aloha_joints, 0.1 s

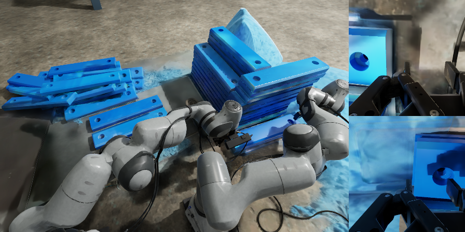R joints 77 -71 -120 -60 -52 115 -57, 277 -1035 84, 18 -9 -98, -5 99 -10, 52. L joints -57 59 -24 -60 22 122 -82, 255 -495 76, 1 -12 -99, -6 99 -12, 51. Camera -129 -79 944, 59 -19 -78, -30 -95 0
[-1.001, 1.023, -0.423, -1.050, 0.376, 2.122, -1.436, 0.58, 1.339, -1.245, -2.100, -1.042, -0.916, 2.009, -0.991, 0.60]

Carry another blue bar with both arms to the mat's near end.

[-0.998, 1.026, -0.425, -1.046, 0.375, 2.122, -1.430, 0.59, 1.345, -1.258, -2.108, -1.038, -0.925, 2.022, -0.973, 0.59]
